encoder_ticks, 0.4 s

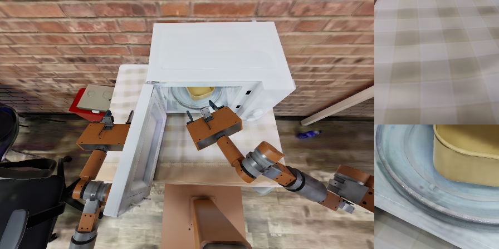R joints -65 94 27 -100 -22 70 39, 481 64 124, 81 33 -48, 43 -90 12, 88. L joints -65 -89 104 -129 22 37 -18, 464 387 105, 93 0 -37, -1 -100 0, 88. Camera 242 102 603, 34 2 -94, 2 -100 -2
1304,3116,2353,905,1795,2850,2492,88,1309,1036,3228,586,2302,2473,1842,88

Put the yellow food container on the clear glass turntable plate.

done
